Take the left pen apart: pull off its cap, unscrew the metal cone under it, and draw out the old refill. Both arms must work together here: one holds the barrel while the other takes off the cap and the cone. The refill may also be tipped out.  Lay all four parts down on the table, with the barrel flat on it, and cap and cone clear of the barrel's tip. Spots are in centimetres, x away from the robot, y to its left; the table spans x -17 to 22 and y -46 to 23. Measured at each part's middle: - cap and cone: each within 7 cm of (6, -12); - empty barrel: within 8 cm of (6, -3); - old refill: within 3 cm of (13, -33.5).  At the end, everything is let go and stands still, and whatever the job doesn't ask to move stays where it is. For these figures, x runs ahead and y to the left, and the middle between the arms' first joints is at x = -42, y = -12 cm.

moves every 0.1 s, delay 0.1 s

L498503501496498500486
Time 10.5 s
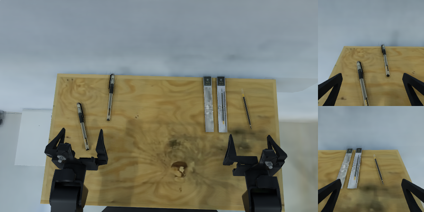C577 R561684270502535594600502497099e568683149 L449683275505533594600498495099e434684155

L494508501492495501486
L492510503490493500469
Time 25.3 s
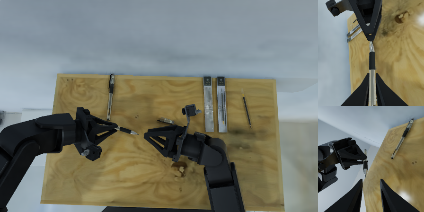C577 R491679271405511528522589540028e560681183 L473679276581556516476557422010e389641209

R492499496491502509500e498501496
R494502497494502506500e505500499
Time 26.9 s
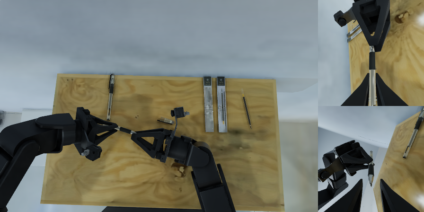C577 R483678270404503529512595530028e559681184 L473679276581556516476557422010e389641209

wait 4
R499499502
R498497504
R498497504500500500471
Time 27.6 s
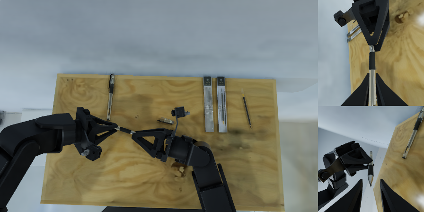C577 R484678271404503529512595529028e559681184 L473679276581556516476557422010e389641209

R498498501500500500471
R498500499499500500484
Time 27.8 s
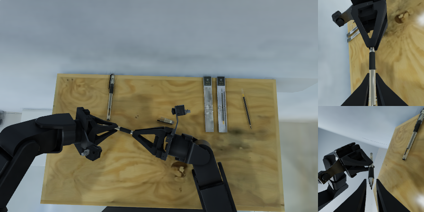C577 R484678272404503529512595530011e559680185 L473679276581556516476557422010e389641209

R498500499500500501494
R498499499500500501494
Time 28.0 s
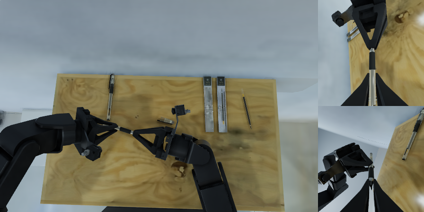C577 R484678272404503529512595529006e559680185 L473679276581556516476557422010e389641209

R498500499499500500494
R498500499520499495494
R498499499541499489494
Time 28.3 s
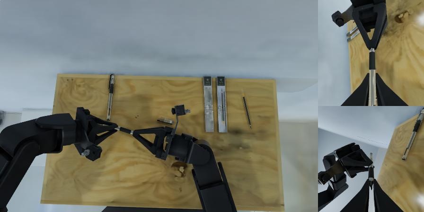C577 R484677272405502530513593535006e559680185 L473678276581556516476557422010e389641209

R500503500547498486494 L500502499
R501502501547497485494e521488523 L500502499
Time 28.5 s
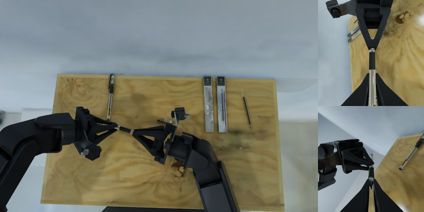C577 R484677272405501532522575562006e562679187 L473678276581556516476558422010e389641209

R501502501546497485494
R501501501546498485494
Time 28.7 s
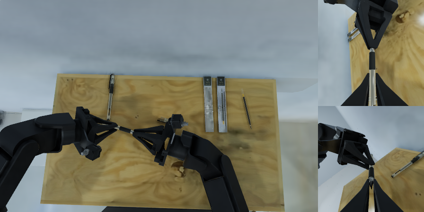C577 R483677272405501531528546584006e565677191 L473678276581556517476557422010e389641209

R501500501546498486494
R502498500547498486494 L501499499
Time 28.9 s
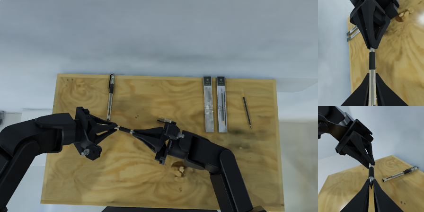C577 R483678272405502531531513594006e568676194 L472679276580557517476557421010e389641209

R503496499549498485494 L502497499
R502497499549498484494 L502497499
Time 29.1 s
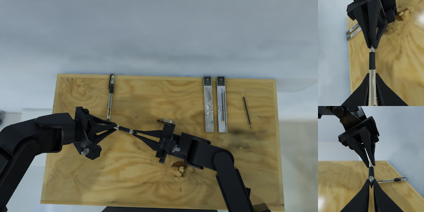C577 R483679272405501531530477593006e571674195 L472679276580557517476557421010e389641209

R506496496529498490494 L502497499
R510496494508498496494 L502497499
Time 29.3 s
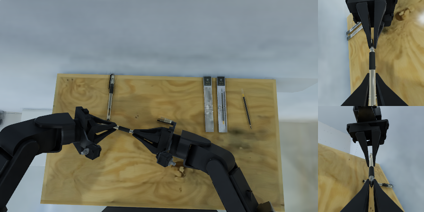C577 R483679272405502530525448582006e575672197 L472679276580557517476557421010e389641209

R519499493 L502498500
R526499491
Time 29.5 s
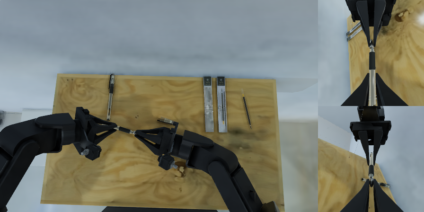C577 R485678271405503530523445580006e578671197 L472679276581557516476557421010e389641209

R527500492495500495494
R522504490487500491494
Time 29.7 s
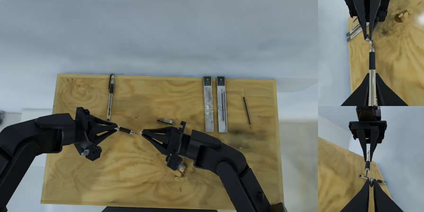C577 R491677271405505531523446581006e582670196 L472679276581557516476557422010e389641209

R514507493486501490494
R512509496487501491494
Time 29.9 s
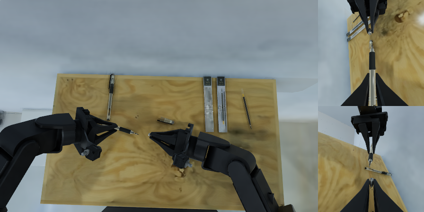C577 R495679270406515530520454586006e585669195 L472679276581557516476557422010e389641209

R511515499486502490494
R511517503486503489494
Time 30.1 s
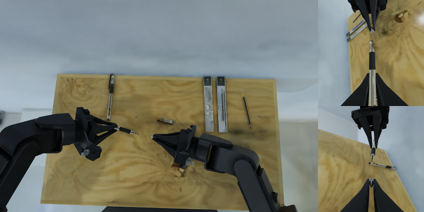C577 R497681269407524529518462591006e585670194 L472679276581557516476557422010e389641209

R509520504485504490494
R507519505485505490494
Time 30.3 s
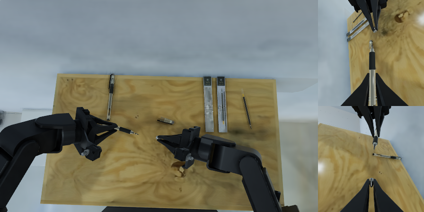C577 R500686269411535528518471594006e585670194 L472679276581556516476557422010e389641209

R502516505486505491494
R499515504487504491494
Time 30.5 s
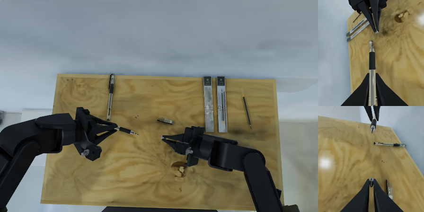C577 R503690270415545528520480596006e584670194 L472679276581556516476557422010e389641209

R498517503486505491494
R498517503486506491494
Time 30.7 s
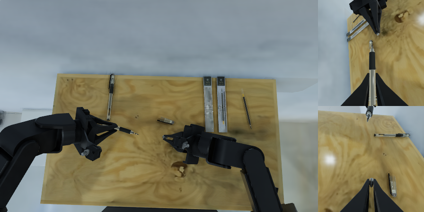C577 R504694270420554525523488597006e582670195 L472679276581556516476557422010e389641209

R495516501489505493494
R494514500493504494494
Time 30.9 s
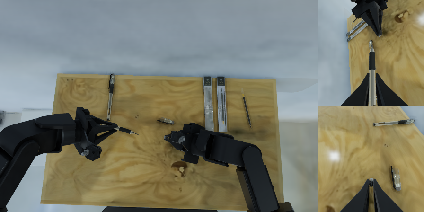C577 R505698270424561523527496596006e580671196 L472679276581556516476557422010e389641209

R494511500496502497494
R492509498
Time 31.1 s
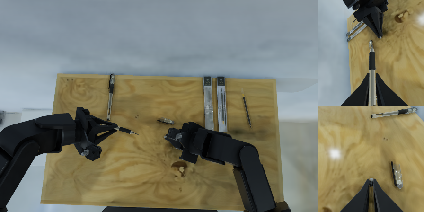C577 R505701271428565523530499595006e579671196 L472679276581556516476557422010e389641209

R493509497
R494507497
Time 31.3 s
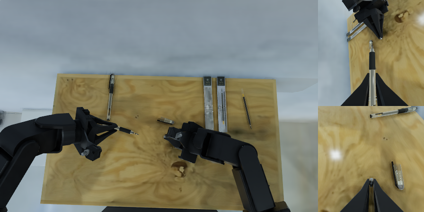C577 R505702271427564523531500595006e578671196 L472679276581556516476557422010e389641209

R494504497500499500514
R494503497500498499514
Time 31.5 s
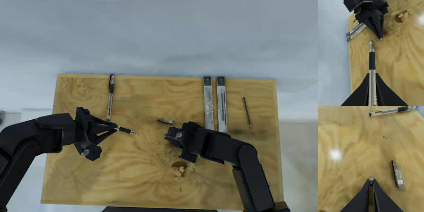C577 R505702271427564524531500595007e578671196 L472679276581556516476557422010e389641209

R495503497500498499512
R495502498
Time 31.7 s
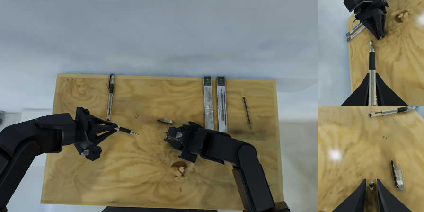C577 R505702272427564524531500595018e578671196 L472679276581556516476557422010e389641209

R495502498
R494501498
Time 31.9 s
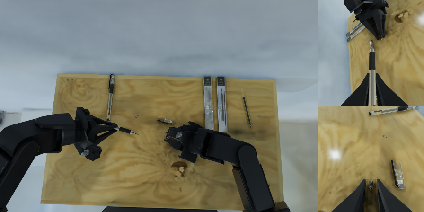C577 R505703272427564524531500595018e578672196 L472679276581556516476557422010e389641209

R496501499
R499492500
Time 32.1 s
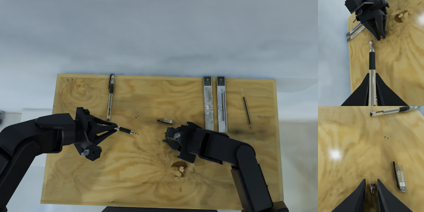C577 R504703271427565523530500595018e578672196 L472679276581556516476557422010e389641209

R500484501
R499470501500501501500
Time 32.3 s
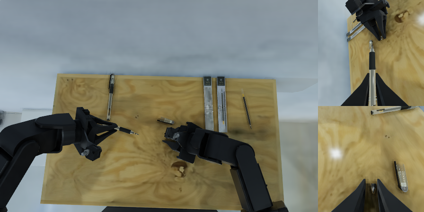C577 R504703271428566522530501595018e577672196 L472679276581556516476557422010e389641209

R497460501
R494455501504500501506
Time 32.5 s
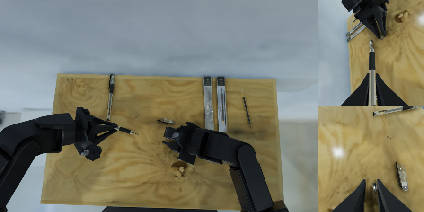C577 R504699270429568520530503595018e577671197 L472679276581556516476557422010e389641209

R492455501504500501506
R484457497503500502509
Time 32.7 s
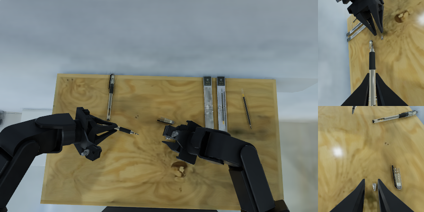C577 R504693270430568521530502595022e577671197 L472679276581556516476557422010e389641209

R479461494503500501506
R475471494503499502500
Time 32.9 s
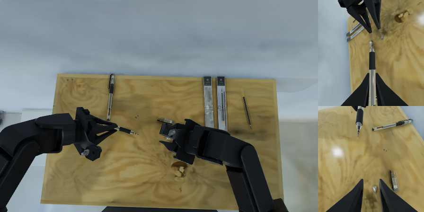C577 R501687270431569522532502595027e576671198 L472679276581556516476557422010e389641209

R476479497503499502500
R481487499
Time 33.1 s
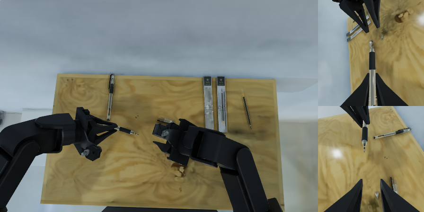C577 R497682270430568523532501595028e573672199 L472679276581556516476557422010e389641209

R485489499
R491491500
